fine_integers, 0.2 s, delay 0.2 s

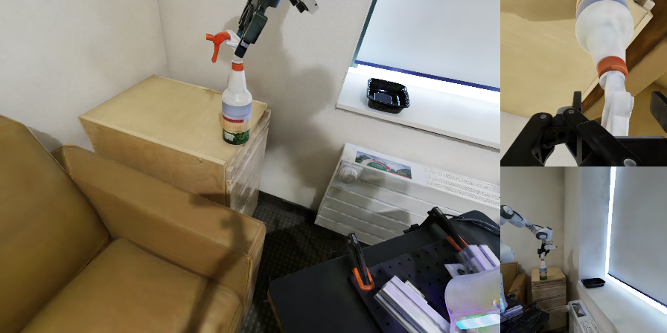R 637 231 276, 9 41 -91, -98 22 0, 69. Camera 36 425 482, 67 -28 -69, -33 -94 7
63650,23109,27581,-17402,21691,3828,6891

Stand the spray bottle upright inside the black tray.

63583,23029,27782,-17391,21685,3811,2890
